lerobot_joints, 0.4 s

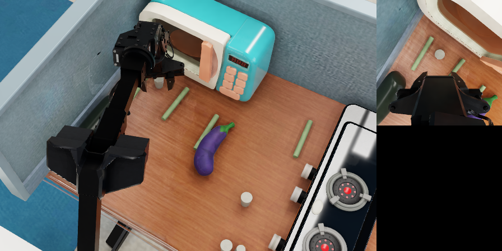R joints 21 36 -17 -3 63 -12, 412 158 68, 12 3 -99, 56 -82 4, 38. Camera -11 -160 857, 42 25 -87, 51 -86 0
{"j1.pos": 21.4, "j2.pos": 35.7, "j3.pos": -16.5, "j4.pos": -2.8, "j5.pos": 63.4, "j6.pos": -12.1, "grip.pos": 68}

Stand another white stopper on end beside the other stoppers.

{"j1.pos": 20.9, "j2.pos": 38.2, "j3.pos": -19.0, "j4.pos": 0.3, "j5.pos": 58.0, "j6.pos": -11.9, "grip.pos": 69}
